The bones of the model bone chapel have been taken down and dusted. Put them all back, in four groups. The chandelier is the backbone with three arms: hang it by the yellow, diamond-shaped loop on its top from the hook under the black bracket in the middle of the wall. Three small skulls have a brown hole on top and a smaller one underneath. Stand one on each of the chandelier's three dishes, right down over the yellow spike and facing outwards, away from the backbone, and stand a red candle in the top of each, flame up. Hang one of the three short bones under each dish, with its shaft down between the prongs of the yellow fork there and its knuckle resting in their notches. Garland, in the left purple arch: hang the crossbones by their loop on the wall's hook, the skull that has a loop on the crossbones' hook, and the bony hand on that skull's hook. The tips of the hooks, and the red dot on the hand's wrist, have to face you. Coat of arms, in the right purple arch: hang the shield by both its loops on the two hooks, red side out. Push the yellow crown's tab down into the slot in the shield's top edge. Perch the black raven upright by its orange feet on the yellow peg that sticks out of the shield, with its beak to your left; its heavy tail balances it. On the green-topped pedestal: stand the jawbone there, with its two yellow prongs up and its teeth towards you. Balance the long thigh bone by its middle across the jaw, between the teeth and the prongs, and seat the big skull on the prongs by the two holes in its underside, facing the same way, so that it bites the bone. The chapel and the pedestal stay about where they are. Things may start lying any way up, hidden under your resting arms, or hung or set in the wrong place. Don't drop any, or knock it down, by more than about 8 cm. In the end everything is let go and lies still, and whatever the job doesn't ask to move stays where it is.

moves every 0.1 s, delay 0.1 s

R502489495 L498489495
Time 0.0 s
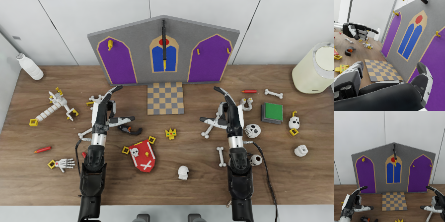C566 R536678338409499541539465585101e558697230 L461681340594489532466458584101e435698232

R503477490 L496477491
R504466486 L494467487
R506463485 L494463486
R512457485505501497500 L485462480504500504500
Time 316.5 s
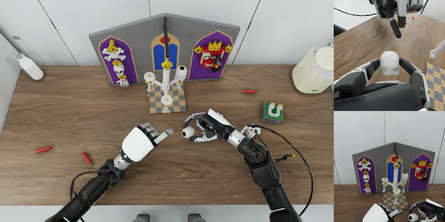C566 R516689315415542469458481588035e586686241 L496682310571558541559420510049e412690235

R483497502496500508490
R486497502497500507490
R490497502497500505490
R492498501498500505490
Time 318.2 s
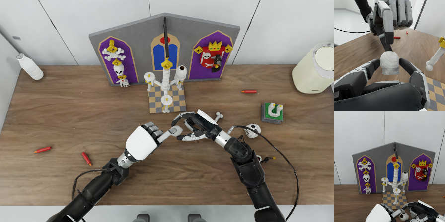C566 R506688316409525466461482590035e578689242 L499684312570558541560420510050e415691237

L510508506
L509506504
L507505504
L507505504
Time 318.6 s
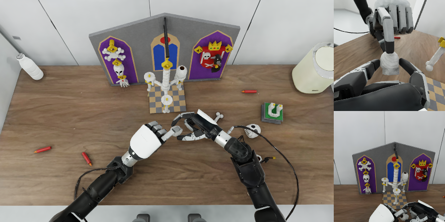C566 R506688316409525466461482590035e578689242 L502686314570558541560420510050e418692239

L507506504
L508506504
L505504502
L503502501
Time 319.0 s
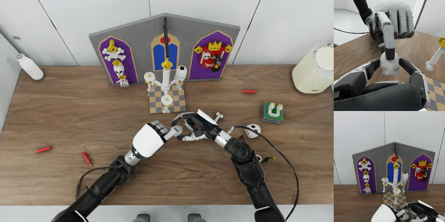C566 R506688316409525466461482590035e578689242 L504688315570558541560420510050e419692240

L502501500
L502501501
L501501501
hold
hold
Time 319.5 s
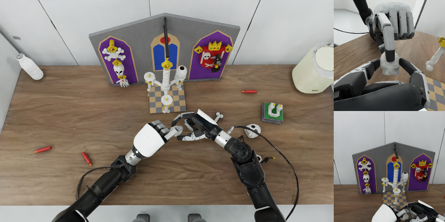C566 R506688316409525466461482590035e578689242 L504688315570558541560420510050e420692240

hold
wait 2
L500500500500500500460
L500500500500500500460
L501500500500500500470
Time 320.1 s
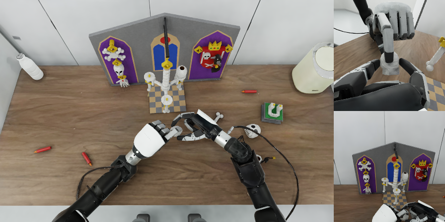C566 R506688316409525466461482590035e578689242 L504688315570558541560420510035e420692240

L500501500500500500471
L500500500500500500471
L500500500500500500471
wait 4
R500500500500499500527
R500500500500499500527
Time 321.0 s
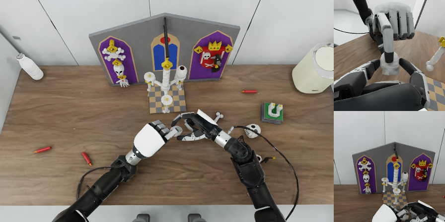C566 R506688316409525466461482590035e578689241 L504688315570558541560420510035e420692240

R500500500500500500521
R500500499500500500506
hold
hold
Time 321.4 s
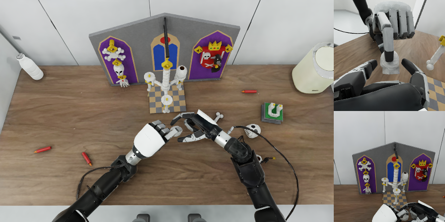C566 R506689316409525466461482590048e578689242 L504688315570558541560420510035e420692240

hold
R509497504
R517493508
R527492511501500500500
R532490514
R535489510506506496500 L488494505498498502490
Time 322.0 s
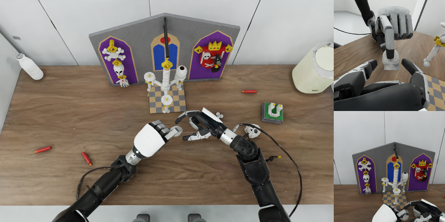C566 R514686318410524464460482590048e582687242 L504688315570558541560420510035e419692240

R536486505510511494500 L475487510496497504490
R526487500509509495500 L476486509497497503490
R521491496507508495500 L472483511498496505490
R521491496508510495500 L471482510495496507490
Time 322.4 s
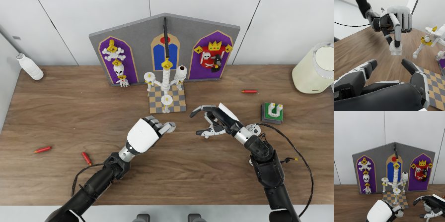C566 R524681320408533479469474592048e588686238 L497685318566564540563424517035e413689241

R520489495508509496500 L470480510496497508490
R523488496509510495500 L468475514496496509490
R524488496510511494500 L469475515494496510490
R522489496509510495500 L473475513495497509490
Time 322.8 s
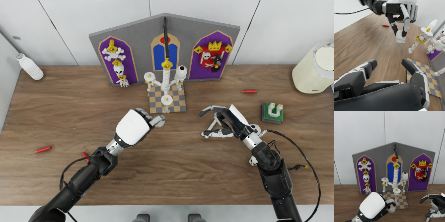C566 R532676319409541496480464591048e591686232 L486679323556575535571435528035e405683244

R523489496509511495500 L475473517495497511490
R527487496511513494500 L476473520493496513490
R520490496508509496500 L482477517496497510490
R520490496507508496500 L486474521497497509490
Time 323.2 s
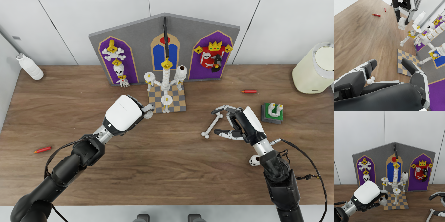C566 R540671318412545514490454588048e593686225 L477671329543585530578448536035e399673253

R523488497510510495500 L487477526493496511490
R520489497509509496500 L489480523495496509490
R519490496508509496500 L494474528496496508490
R520489497508510495500 L498475530493496508490
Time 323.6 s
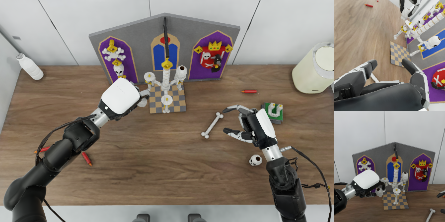C566 R547668317417548529496445583048e594686220 L474666336531592523581462544035e399663263

R521488497508509496500 L499475532494496508490
R521489497509509496500 L505470533495497507490
R523489497509510495500 L511471532494497506490
R521488497509510496500 L514473530495498506490
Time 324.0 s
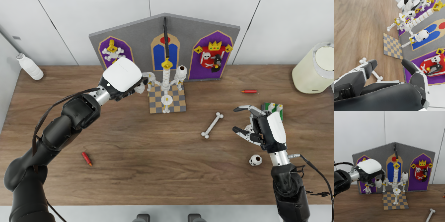C566 R555663317425549545503435576048e594687215 L474658348520597514582476552035e404652276

R522487497510511495500e493504488 L518472528495498506490
R524486496511511495500 L521473527494498507490
R519488496508509497500 L519477520496499505490
R522487495509510496500 L514492512
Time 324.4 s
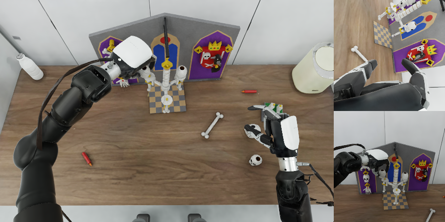C566 R564658316435547560508426566048e592688211 L480650357512599507582486556035e413642285

R523486495510511494500 L507507506499500501490
R519488496508509496500 L502516503
R514490496507507497500 L501511501
R513491496507506497500 L501504500
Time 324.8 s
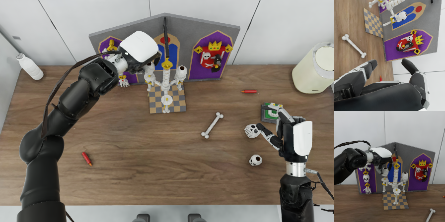C566 R571653315446543572511418557048e591688209 L482652359510599506582488556035e417639288

R513491496506506497500
R512494497505506497500
R509496498503504498500
R506497498503503499500
